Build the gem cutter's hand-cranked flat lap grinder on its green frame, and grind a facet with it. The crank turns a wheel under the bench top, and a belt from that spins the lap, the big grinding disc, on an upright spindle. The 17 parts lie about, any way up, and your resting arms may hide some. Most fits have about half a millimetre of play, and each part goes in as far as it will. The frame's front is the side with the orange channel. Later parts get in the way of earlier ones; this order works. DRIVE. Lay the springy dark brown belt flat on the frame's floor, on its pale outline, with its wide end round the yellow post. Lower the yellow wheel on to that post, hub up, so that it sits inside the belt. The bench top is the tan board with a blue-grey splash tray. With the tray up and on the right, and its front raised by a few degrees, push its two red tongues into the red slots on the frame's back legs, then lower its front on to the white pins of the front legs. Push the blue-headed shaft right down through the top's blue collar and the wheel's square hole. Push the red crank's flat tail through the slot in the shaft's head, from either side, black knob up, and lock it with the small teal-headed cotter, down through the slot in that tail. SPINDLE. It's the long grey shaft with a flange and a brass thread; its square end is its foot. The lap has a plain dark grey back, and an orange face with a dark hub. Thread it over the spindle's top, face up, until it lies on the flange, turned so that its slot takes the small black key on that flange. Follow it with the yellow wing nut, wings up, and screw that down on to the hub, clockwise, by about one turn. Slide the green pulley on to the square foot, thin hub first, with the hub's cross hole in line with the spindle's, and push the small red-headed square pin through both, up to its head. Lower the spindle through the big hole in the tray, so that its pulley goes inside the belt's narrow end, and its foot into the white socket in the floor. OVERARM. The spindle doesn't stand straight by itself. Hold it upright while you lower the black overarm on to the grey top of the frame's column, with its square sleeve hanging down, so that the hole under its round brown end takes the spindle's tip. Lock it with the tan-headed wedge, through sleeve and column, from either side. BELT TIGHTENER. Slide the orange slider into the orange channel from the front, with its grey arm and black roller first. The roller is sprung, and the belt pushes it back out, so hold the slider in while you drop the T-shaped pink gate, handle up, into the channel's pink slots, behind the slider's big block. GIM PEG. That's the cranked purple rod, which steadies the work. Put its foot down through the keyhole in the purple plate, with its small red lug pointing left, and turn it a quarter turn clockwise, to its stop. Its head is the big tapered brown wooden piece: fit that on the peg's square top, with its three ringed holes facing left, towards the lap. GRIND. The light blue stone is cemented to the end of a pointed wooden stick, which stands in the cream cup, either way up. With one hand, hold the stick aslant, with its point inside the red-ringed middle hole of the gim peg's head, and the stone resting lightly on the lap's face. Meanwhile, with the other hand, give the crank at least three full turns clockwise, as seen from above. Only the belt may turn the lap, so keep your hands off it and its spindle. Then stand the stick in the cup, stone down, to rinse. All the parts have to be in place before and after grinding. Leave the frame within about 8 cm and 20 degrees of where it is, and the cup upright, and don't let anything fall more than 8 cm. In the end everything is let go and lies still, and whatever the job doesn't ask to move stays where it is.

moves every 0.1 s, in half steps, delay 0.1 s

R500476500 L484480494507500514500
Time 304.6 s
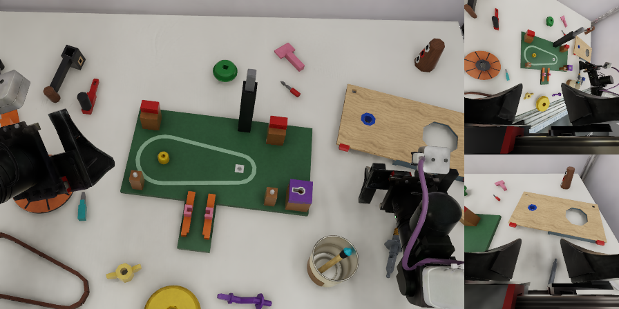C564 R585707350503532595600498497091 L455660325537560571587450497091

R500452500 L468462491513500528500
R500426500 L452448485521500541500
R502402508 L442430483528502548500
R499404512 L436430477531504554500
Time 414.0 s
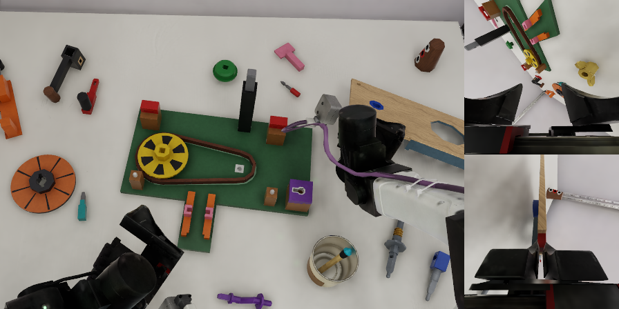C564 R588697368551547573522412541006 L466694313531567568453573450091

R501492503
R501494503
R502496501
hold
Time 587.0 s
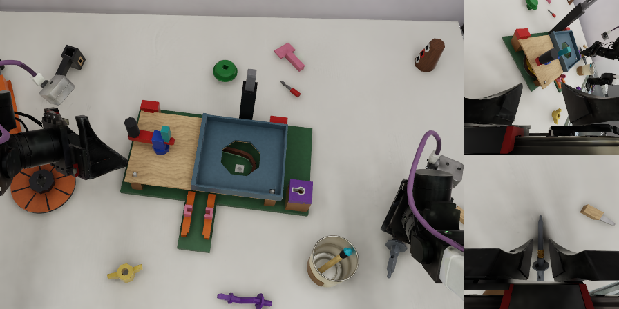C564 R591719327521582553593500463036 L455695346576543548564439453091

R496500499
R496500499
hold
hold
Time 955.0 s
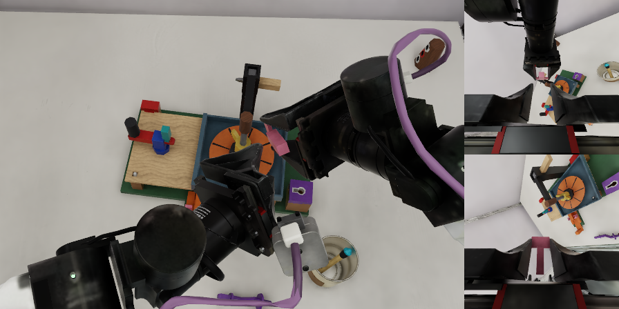C564 R519644333454566560539575447041 L514632315573513567538574445041

R512486489
R508490491
R503498495
R500506500
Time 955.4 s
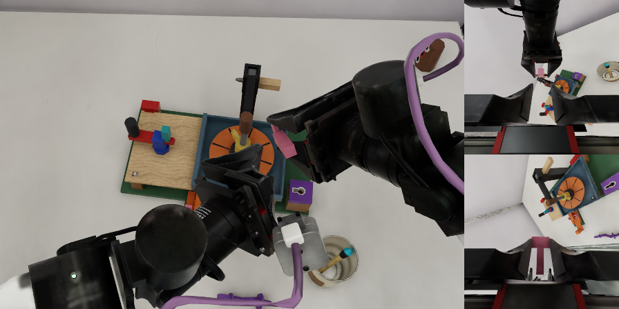C564 R521641331454564562538577448041 L514633315573514567538574444041

R498508503
R498506503
R498504503
R498504503
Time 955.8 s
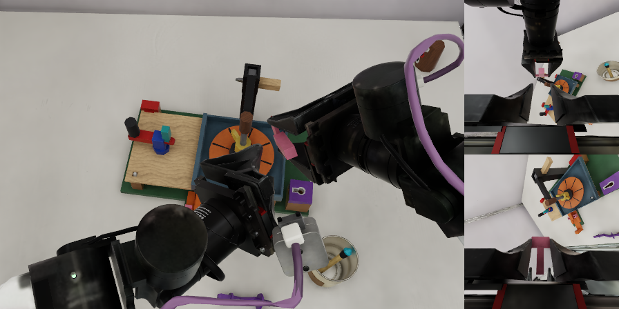C564 R521642331455565561538576448041 L514633315573514567537574444041

R498504503
R498504503
R498504503
R498502503
R498502503
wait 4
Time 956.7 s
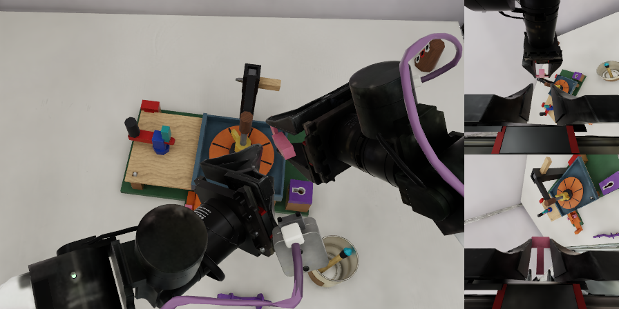C564 R521643331455565561539576448041 L514633315573514567537574444041

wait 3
L512502511
L520506521501498498500
L527508525
L527504525
L521490526503498492500
L519478522504498491500
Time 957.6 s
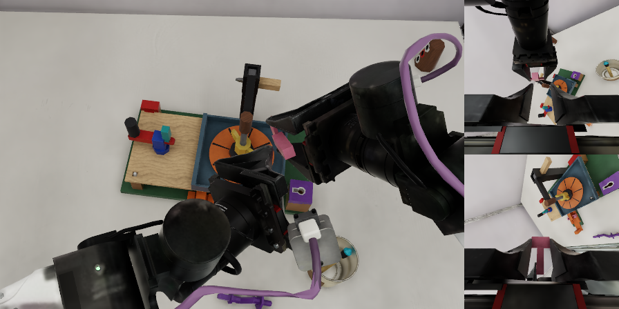C564 R521643331455565561539576448041 L518637317572518567534575443041

L512472518505498489500
L512476515504500491500
L511480517504500491500
L514482519506498492500
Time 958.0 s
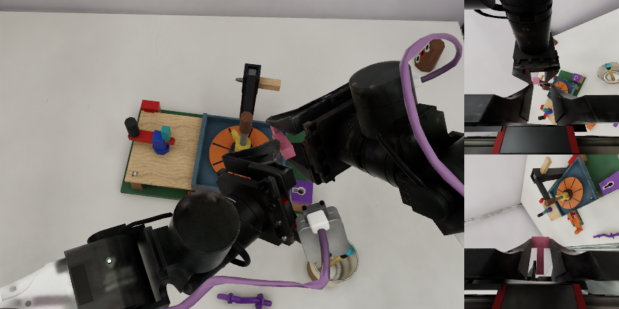C564 R521643331455565561539576448041 L520637318572517567535574443041

L516484520504498493500
L513484516504498493500
L507482512504500493500
L501478510506500492500
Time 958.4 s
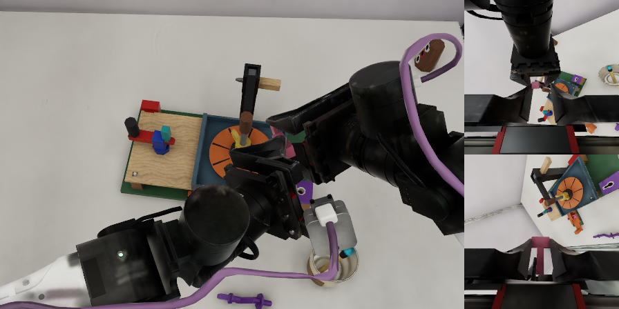C564 R521643331455565561539576448041 L522638320572517567535574443041

L500478507506500492500
L500478507506498492500
L500478507506498492500
L500478507506498492500
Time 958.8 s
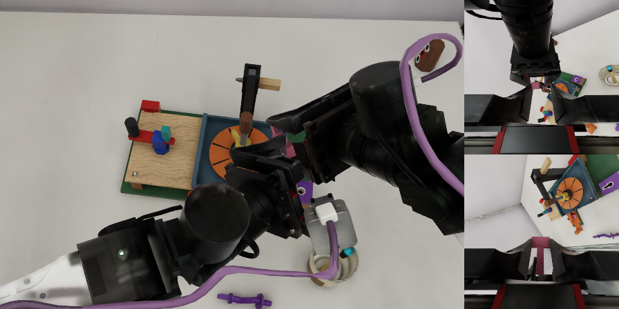C564 R521643332455565561539576448041 L522637320572517567535574443041

L500480507504498493500
L499484504503500495500
R497498498 L501490503
R497500498 L500492500
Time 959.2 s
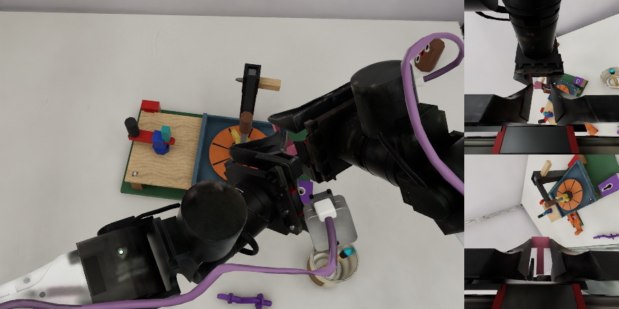C564 R521642332456565562538576448041 L522636321572514568538574444041

R496500495 L500494500
R496500495 L500494500
R496500495 L500494500
R496500495 L500494500
R496500495 L500496500
R496500495 L500496500
R497500498 L500494500
R497500498 L501496498
R497500498 L500496500
R497500498 L500496500501500498460
R498500496 L500496500501500498460
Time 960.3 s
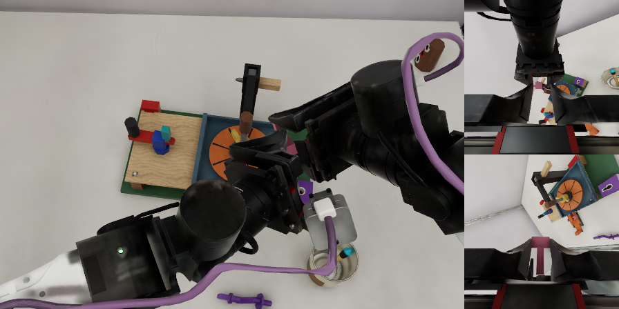C564 R521642332456565562538576448041 L522636321573514567537574444035

R496502495 L500496500501500498473
L501502496497500501488
L501504496497500501488
L501502496499500502488
L501502496
L501502496
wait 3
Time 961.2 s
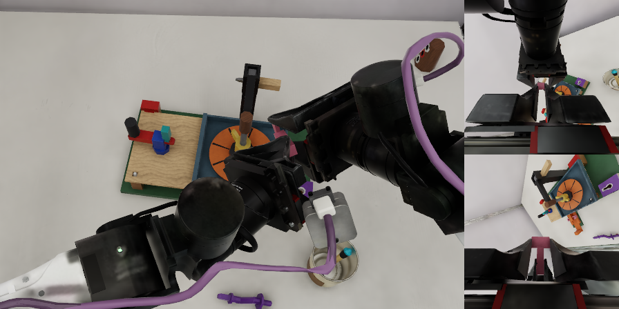C564 R521642332456565562538576448041 L522635322572513568538574445014

hold
hold
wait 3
R500502500500500500524
R500502500500500500524
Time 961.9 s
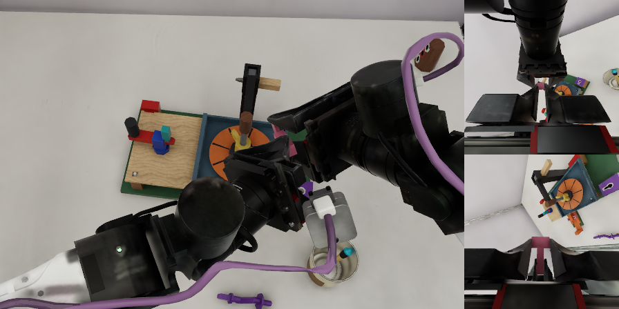C564 R521642332455565562538576448041 L522635322572513568538574445014

R500502500500500500523
R512502508501506498500 L500506500
R522502517503510495500 L500508500
R521500516503510495500 L500508500
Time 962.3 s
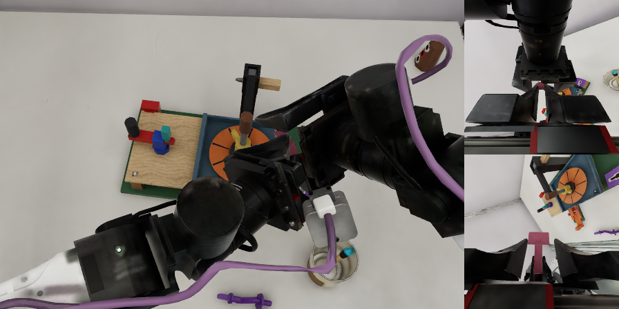C564 R518642329450565558539576448062 L522634322572513568538574445014

R519500515503510495500 L500508500
R518498512502508497500 L500508500
R514494507502506497500 L500508500
R509494501 L500508500
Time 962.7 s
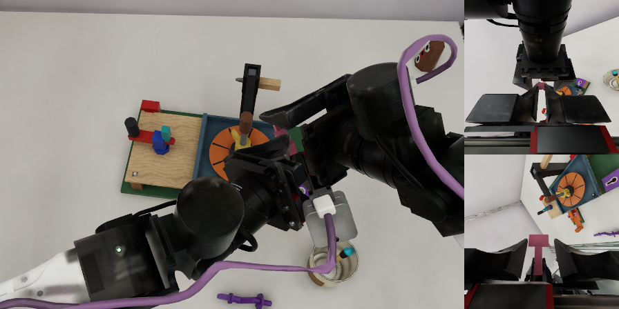C564 R520643331454565560538576448062 L522634322572513568538574445014

R504494498 L500508500
R501494496 L500508500
R501496496 L500508500
R501496496 L500508500
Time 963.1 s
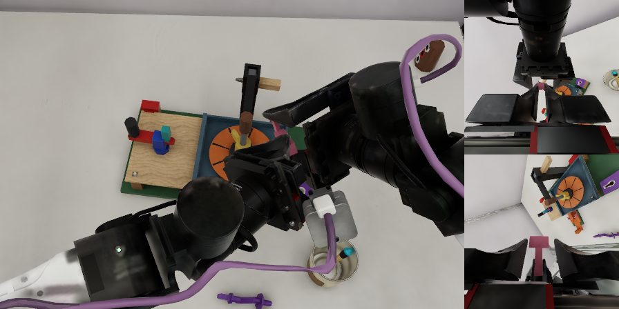C564 R520642331454565561538576448063 L522634322572513568539574445014

R499496494 L500508500
R499496494 L500508500
R501496496 L500508500
R501496496 L500508500
R501496496 L500508500
R499494497 L500508500
R498494499 L500506500
R500496500 L500504500
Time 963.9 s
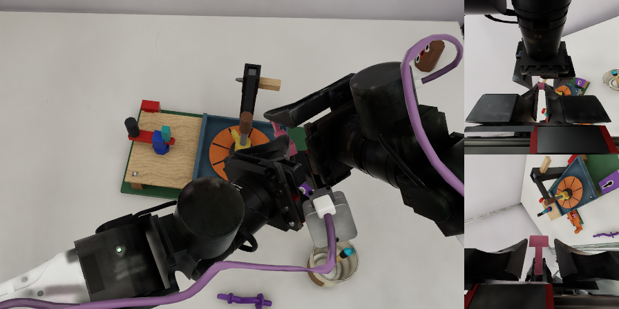C564 R521642331455565561538576447063 L522634322572513568538574445014

hold
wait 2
L486528503486490496490
L469552506472482491490
L461572512463474487490
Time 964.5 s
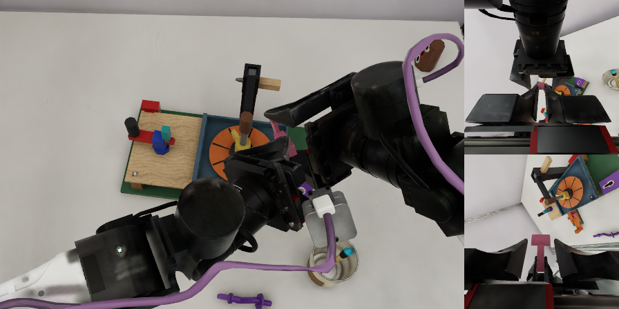C564 R521642331454565561538576448063 L522638322571515569540572443014

L454576515458468484490
R502484494 L451582516456464483490
R506472484 L448584520456460480490
R516458470 L447576522460456478490
